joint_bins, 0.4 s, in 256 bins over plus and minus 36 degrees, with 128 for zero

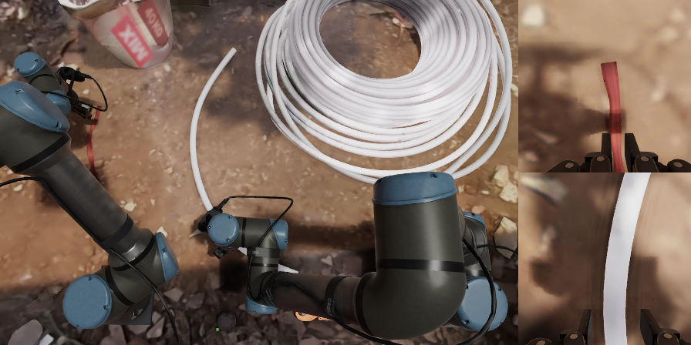R joints -3 -128 -107 -36 91 38, 160 138 49, 1 0 -100, 75 -66 0, 46. L joints -55 -136 -92 -43 91 47, 619 704 38, -1 -3 -100, -22 -98 3, 15. Camera 77 43 1131, 28 1 -96, 1 -100 -1

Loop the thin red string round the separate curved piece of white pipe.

128 124 128 132 128 128 131 128 122 132 127 126 128 43
